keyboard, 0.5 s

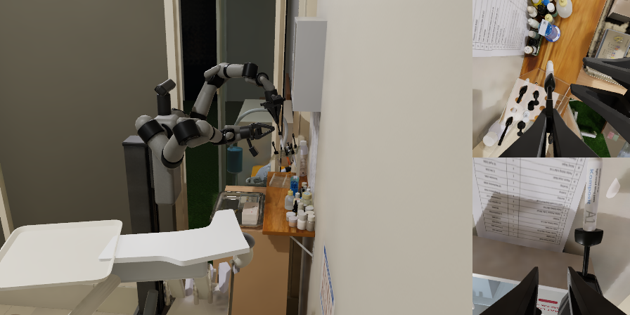R 153 498 1723, 97 -17 -15, 18 17 97, 26. L 177 471 1762, 22 95 -21, -96 19 -19, 5. Camera 810, 0 34 94, 100 0 0

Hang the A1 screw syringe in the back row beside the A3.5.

R> d6 f17 s32 i11 e5 j7 L> d9 r10 w39 i6 e10 l5 x5
